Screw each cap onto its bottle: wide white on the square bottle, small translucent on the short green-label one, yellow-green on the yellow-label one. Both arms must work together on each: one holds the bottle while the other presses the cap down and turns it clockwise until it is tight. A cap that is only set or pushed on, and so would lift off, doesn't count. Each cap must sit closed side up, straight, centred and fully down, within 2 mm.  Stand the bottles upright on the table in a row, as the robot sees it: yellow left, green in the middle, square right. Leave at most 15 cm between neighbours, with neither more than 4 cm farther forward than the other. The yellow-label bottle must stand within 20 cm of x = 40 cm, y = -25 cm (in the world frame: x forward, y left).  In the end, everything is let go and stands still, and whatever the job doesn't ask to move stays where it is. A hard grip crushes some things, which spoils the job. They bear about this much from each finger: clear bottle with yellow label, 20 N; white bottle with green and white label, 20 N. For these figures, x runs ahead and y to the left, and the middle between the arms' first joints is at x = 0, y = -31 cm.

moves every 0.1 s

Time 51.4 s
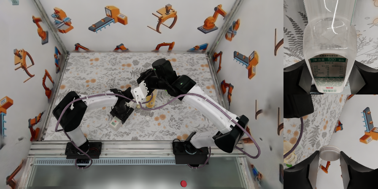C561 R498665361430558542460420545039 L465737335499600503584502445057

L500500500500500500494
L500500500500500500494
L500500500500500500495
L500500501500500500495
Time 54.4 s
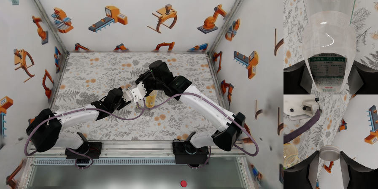C561 R497670362433561542459422548039 L465717368526558577559554439055

R499498501 L513448543536512488500
R499498501 L515447542537512488500
L516448541537513488500
L515451539536513489500
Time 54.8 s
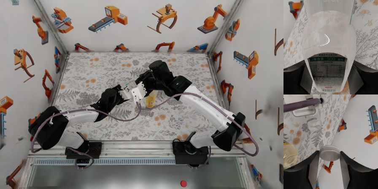C561 R497670363433561542459422547039 L466713378536538585556564448055

L514448537537513489500
L514447527531511490500
L514445523530511490500
L513444519529510490500
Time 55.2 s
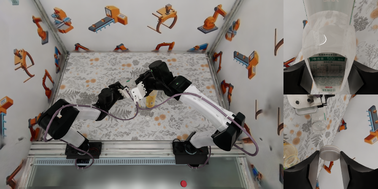C561 R497670363433561542459422548039 L468709385545519587555571456055

L509453516525508491500
L509456511522507493500
L510455507520506493500
L509458506518505494500
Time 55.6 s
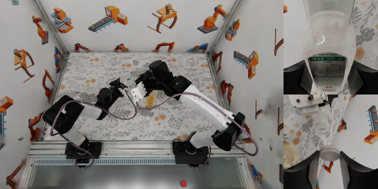C561 R497670363433561542459422548039 L471704388550508586555574461055

L508461504515503494500
L508463502513502495500
L509463501512502495500
L508462502512501495500
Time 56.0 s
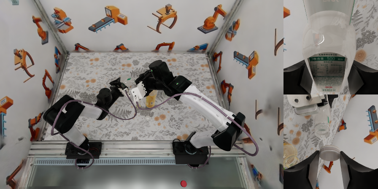C561 R497670363433560542460422547039 L471703387551506586554575462055

L508462502511501495500
L506462503511501494500
L504462504511500494500
L503462505511500494500
L503462505511500494500
L503462504511500494500
L503462505511500494500
L503462505511500494500
L504462505511500494500
L503462505511500494500
L503462505511500494500
L503462505511500494500
L503462505511500494500
